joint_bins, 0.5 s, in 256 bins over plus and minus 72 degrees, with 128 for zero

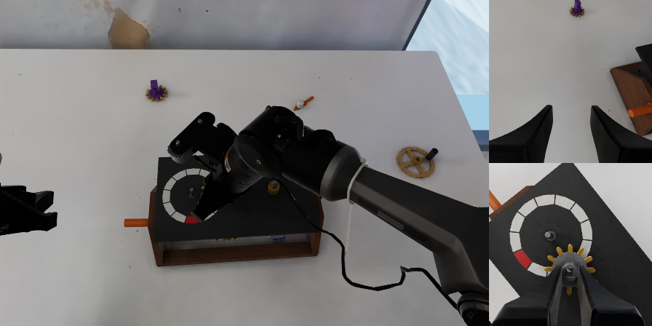R joints 52 102 -83 3 54 -6, 277 29 162, 22 28 -93, 80 -60 1, 16. L joints 29 53 -35 -38 50 59, 242 311 197, 65 -15 -75, -21 -98 1, 39. Camera 2 4 683, 52 -3 -85, -2 -100 2

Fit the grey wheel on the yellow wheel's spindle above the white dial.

128 128 129 128 127 128 0 128 128 128 128 128 128 103
